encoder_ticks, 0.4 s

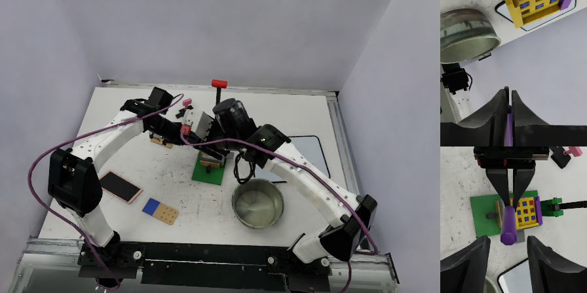R joints 46 85 89 -44 -6 -31, 278 -11 283, 46 63 -63, 89 -30 34, 37. L joints -23 102 88 -54 36 -95, 321 28 203, 6 -66 -75, 90 -30 33, 4. Camera -152 -48 935, 54 1 -84, 3 -100 1
2573,3014,3066,1548,1985,1700,37,1783,3207,3045,1430,2457,964,4

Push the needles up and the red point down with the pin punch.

2564,3027,3009,1634,1965,1702,38,1783,3213,3051,1428,2455,967,0
